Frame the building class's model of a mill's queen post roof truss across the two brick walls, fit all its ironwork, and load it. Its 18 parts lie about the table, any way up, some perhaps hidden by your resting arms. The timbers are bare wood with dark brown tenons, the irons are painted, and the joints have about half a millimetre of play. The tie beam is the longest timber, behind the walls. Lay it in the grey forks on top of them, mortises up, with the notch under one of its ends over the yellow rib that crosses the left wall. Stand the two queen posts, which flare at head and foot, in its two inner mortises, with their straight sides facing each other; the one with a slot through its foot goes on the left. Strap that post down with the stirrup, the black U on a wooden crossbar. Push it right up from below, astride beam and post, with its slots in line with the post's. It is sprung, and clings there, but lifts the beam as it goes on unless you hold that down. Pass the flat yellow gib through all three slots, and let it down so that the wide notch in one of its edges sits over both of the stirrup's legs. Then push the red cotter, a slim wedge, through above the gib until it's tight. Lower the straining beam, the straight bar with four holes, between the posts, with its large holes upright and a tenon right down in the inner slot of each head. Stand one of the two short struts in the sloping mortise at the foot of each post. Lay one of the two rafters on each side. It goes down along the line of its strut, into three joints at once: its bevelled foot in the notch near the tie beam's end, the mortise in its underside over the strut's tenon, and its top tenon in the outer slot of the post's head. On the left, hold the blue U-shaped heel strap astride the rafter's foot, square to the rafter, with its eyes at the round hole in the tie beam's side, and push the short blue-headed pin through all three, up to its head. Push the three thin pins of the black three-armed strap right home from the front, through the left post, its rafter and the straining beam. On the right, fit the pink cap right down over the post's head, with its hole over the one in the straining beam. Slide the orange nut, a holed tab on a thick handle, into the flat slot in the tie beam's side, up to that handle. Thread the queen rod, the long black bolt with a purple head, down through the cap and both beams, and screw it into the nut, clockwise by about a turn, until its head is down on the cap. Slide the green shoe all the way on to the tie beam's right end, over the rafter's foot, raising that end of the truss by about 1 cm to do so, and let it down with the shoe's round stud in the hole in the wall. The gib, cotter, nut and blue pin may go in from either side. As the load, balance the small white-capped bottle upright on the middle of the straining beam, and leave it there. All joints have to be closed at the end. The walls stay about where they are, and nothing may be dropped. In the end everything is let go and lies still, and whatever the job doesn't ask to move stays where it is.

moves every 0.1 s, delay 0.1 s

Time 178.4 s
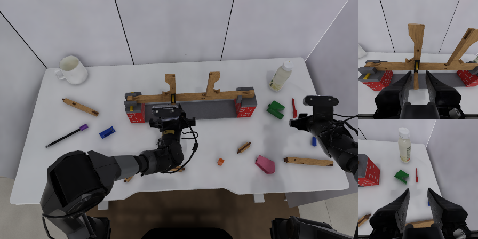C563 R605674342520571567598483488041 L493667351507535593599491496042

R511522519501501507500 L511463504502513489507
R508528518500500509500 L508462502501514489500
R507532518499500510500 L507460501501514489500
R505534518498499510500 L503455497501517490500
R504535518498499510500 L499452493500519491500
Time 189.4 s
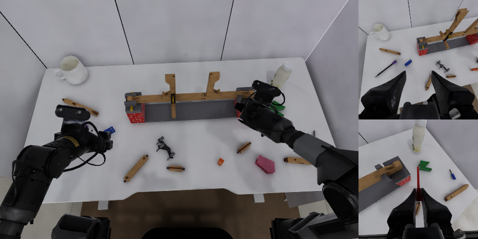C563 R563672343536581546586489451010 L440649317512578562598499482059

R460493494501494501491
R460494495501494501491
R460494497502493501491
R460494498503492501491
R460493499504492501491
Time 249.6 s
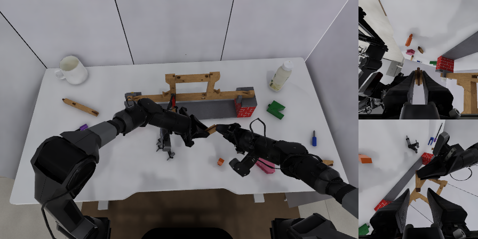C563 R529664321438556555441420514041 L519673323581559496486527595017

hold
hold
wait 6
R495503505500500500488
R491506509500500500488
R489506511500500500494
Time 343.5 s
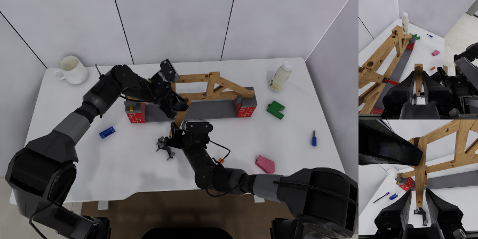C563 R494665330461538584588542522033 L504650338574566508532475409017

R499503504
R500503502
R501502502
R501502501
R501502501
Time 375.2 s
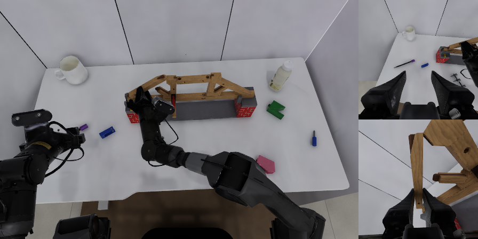C563 R465659360476500597558580515018 L418643316488572569599501517059

R505513504494504503490
R503511503494503503490
R502509502495503503490
R501507502496503502490
R500505502497502502490
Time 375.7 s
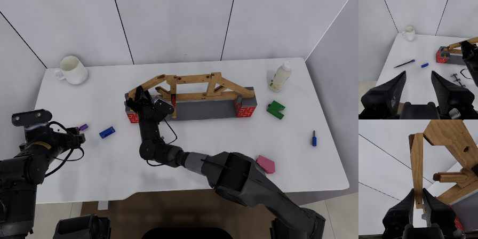C563 R465658360477502597557581512018 L418643316488572569599501517059

R499503501497502501490
R501505502
R503507502
R503508502
R504510502
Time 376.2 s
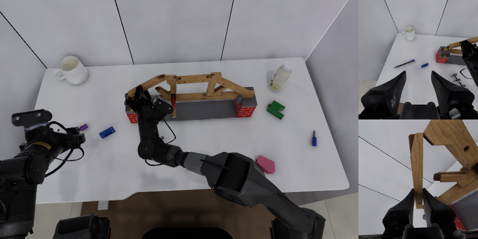C563 R464658361479503598556582510018 L418643316488572569599501517059

R504510502
R504509502
R504509502
R504509502
R504509502
R504509502
R504509502
R504509502
R504509502
R504509502
R504509502
R504509502
R504509502
R504509502
R503511504
R502514505497502501490
R503513505497502501490
R503513504497501501490
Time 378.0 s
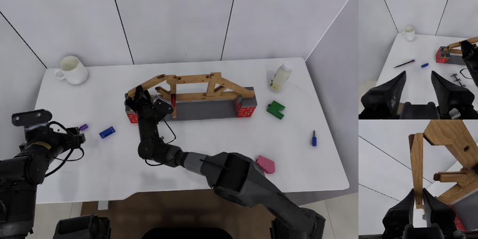C563 R464658361478502598556582510018 L418643316488572569599501517059

R503513504497501500490
R503513504497501500490
R503513504497501500490
R503513504497501500490
R503513503497501500490
R503513503497501500490
R503513504497501500490
R504513504
R505514504
R505516504497501501490
R506517504497501501490
R507517504497502501490
R507518504497502501490
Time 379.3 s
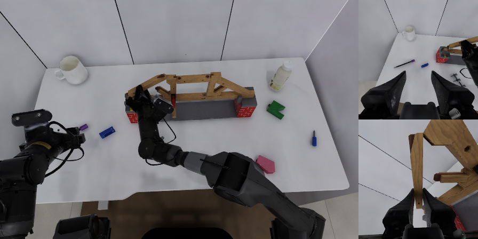C563 R464658361478502598557582511018 L418643316488572569599501517059

R508519504496502501490
R510521504496502501490
R512523503496502501490
R512523503496502502490
R512525504494503503490
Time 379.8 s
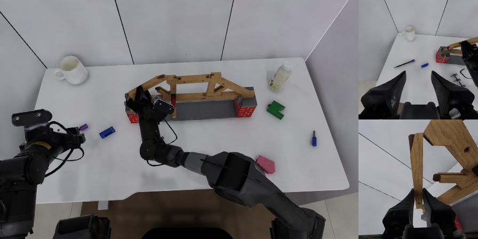C563 R465659360477500597558580514018 L418643316488572569599501517059

R513527506493504503490
R513527506493504503490
R513526506493504503490
R512526506493504503490
R512526506493504504490
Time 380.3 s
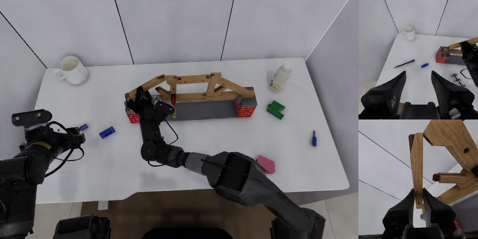C563 R465659360476500597558580515018 L418643316488572569599501517059

R512526506493504504490
R512526506493504503490
R513526506493505503490
R512526506493505503490
R512526506493504503490
R512526506493504503490
R512526506493505503490
R512526506493505503490
R512526506493504503490
R512526506493504503490
R511524506493504503490
R509522505493504503490
R507519504493504503490
R506516504494504503490
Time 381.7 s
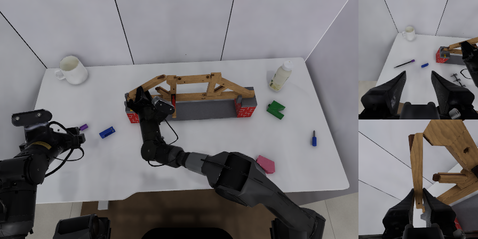C563 R465659360476500597558580515018 L418643316488572569599501517059

R504514503494504503490
R503512503495503503490
R502510502495503502490
R501507502496502502490
R499505501496502501490
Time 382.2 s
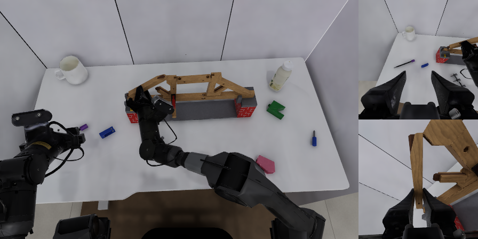C563 R465658360478501597557581512018 L418643316488572569599501517059

R498503501497502501490
R500505501
R502507502
R503509501
R504510501
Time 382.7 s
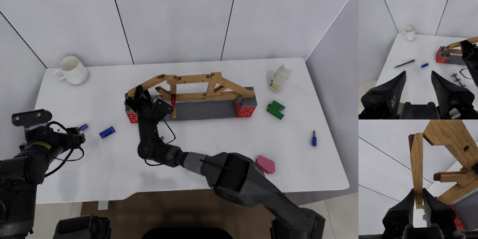C563 R465658361479503598556582510018 L418643316488572569599501517059

R504510502
R504509502
R504509502
R504509502
R504509502
R504509502
R504509502
R504509502
R504509502
R504509502
R504509502
R504509502
R504509502
R504509502
R503511503497501501490
R502514505497502501490
R502514505497502501490
R502513504497501501490
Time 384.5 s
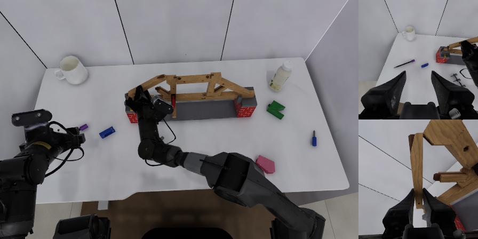C563 R464658361479502598557582511018 L418643316488572569599501517059

R502513503497501501490
R502514503497501500490
R503513503497501501490
R503513503497501501490
R502514503497501501490
R502514503497501500490
R503513503497501501490
R504514503497501501490
R504515503497501501490
R505516503497501501490
R506517503497502500490
R507518504497502500490
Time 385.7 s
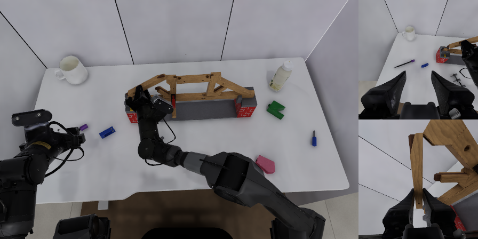C563 R464658361478501598556582511018 L418643316488572569599501517059

R507519504496502501490
R508520504496502501490
R510521503496502501490
R512523503496502501490
R512523503496502502490
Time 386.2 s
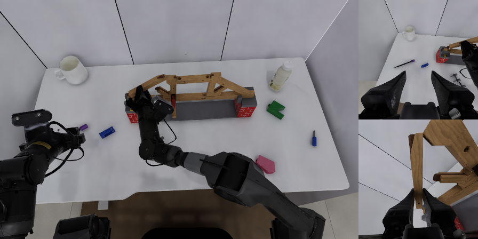C563 R465659361478500598557581513018 L418643316488572569599501517059

R512525505494503503490
R512528506493504503490
R512527506493504503490
R512527506493504503490
R512527506493504503490
R512527506493504503490
R512527505493504503490
R512527506493504503490
R512527506493504503490
R512527505493504503490
R512527505493504503490
R512527506493504503490
R512526506493504503490
R512526506493504503490
R512526506493504503490
R512526506493504504490
R507517503495502502490
R502507501497501501490
R498499499499500500490
R494492498501499498490
R490486496
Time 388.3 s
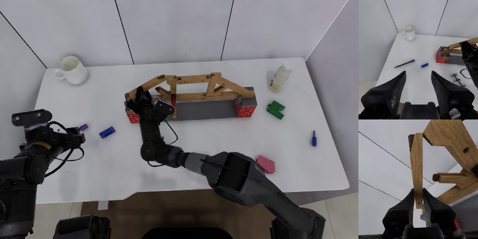C563 R465659360477499597558580515018 L418643316488572569599501517059

R485480494
R480479480501495495490
R474480466502489491490
R472481462504486490490
R466479461505482487490
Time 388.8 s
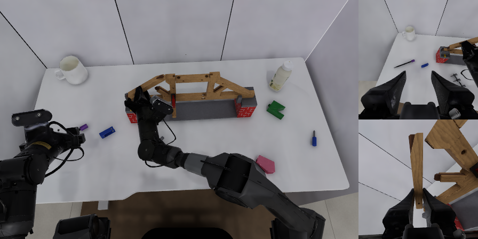C563 R464658358477503597559580511018 L418643316488572569599501517059

R464478463506478485490
R463479465507476482490
R463480465508475481490
R465482465509475481490
R468484464510475481490
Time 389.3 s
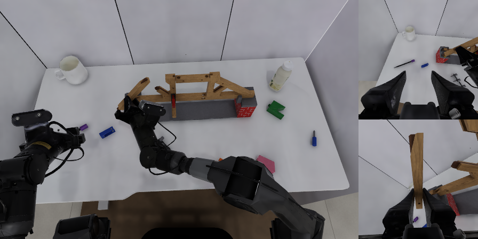C563 R455656349456509589567570526018 L418643316488572569599501517059

R471486464510475480490
R473488464510475480490
R476490464510475480490
R479492464510476480490
R484494466511476480490
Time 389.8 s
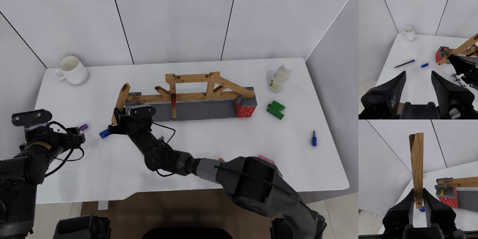C563 R447658338435519574570553548018 L418643316488572569599501517059

R487495467511477481490
R490497467511477481490
R492498467512477480490
R495500467512477480490
R498501468512477480490
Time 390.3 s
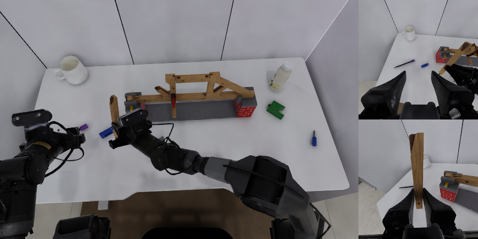C563 R445663328425534556566535567018 L418643316488572569599501517059

R501502469512477480490
R504503470512477481490
R507504471512477481490
R509505472512477481490
R511506473512477480490
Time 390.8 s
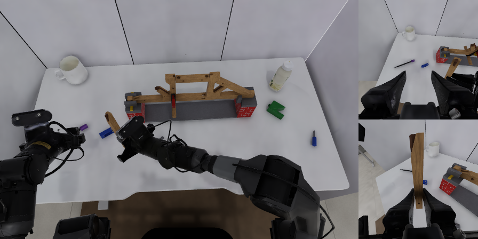C563 R449670319423551540554516583018 L418643316488572569599501517059

R513507474512477480490
R516507475512478480490
R518508477511478480490
R520508479511478481490
R522508481511477481490
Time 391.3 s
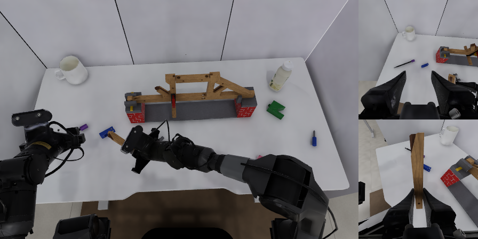C563 R457678311431568526534499594018 L418643316488572569599501517059

R524507483512477481490
R525507484512477481490
R526507486511477481490
R527507487511476481490
R529506489511476481490
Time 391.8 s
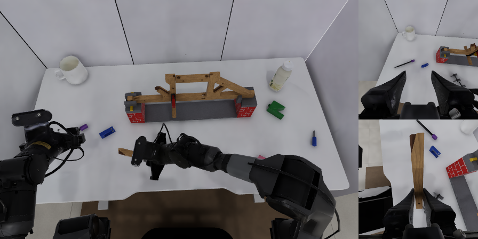C563 R469685306446583516511488599018 L418643316488572569599501517059

R529505490510476481490
R530505492510475481490
R530505494510475482490
R530504496509475482490
R529503497509475482490
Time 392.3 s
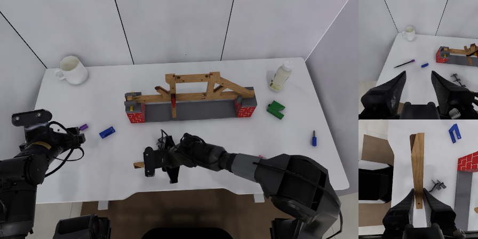C563 R483691303465593511483482597018 L418643316488572569599501517059

R529503498508474482490
R529503499508474481490
R530503501507474481490
R531504502506474481490
R532506503505474481490
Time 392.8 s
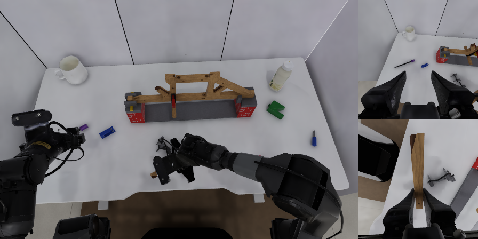C563 R496695303486598509456485588018 L418643316488572569599501517059

R533507503505474480490
R530510503504476481490
R526511503503479483490
R518508502502483487490
R512508502502486491490
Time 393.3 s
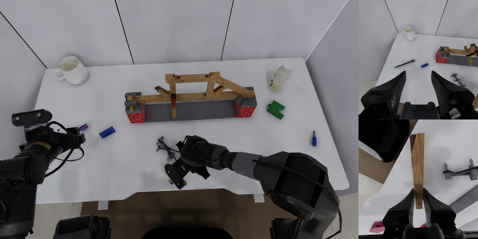C563 R508699305503599511436493577018 L418643316488572569599501517059

R507509501502488494490
R505509501502489495490
R502508501501489496490
R499503502502490497490
R498502501502490497490
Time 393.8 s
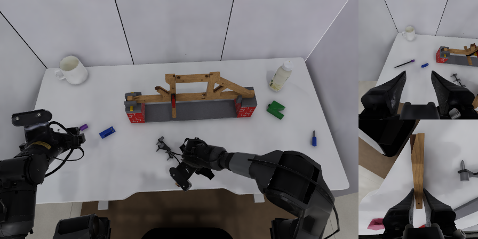C563 R513704305510599511432499573018 L418643316488572569599501517059

R497503501502491498490
R497505501502491498490
R497506500501492498490
R497503500501492498490
R497500500502492498490
